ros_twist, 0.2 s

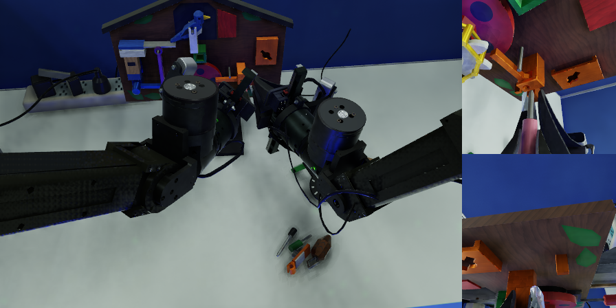R 499 -69 192, 89 45 9, 1 19 -98, 9. L 453 -39 203, 85 -47 -24, -3 -49 87, 10. Camera -43 22 618, 68 -6 -73, -9 -100 0

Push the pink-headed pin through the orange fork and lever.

right_twist: {linear: {x: 0.000, y: 0.000, z: 0.000}, angular: {x: 0.00, y: 0.00, z: 0.00}}
right_gripper: {position: 0.000}
left_twist: {linear: {x: 0.010, y: 0.000, z: 0.000}, angular: {x: 0.00, y: 0.00, z: 0.00}}
left_gripper: {position: 0.000}
